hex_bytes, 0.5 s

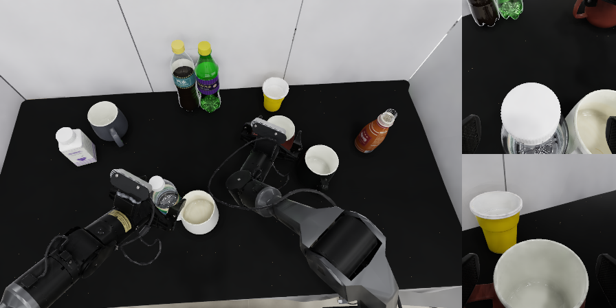R 123 660 386, 44 28 85, 89 -3 -46, 101. L -153 622 202, 37 65 66, 87 0 -49, 101. Camera 757, 0 90 43, 100 0 0

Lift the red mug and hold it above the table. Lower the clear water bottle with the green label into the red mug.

7BB7FF8458008008000007F77FF873800800800000
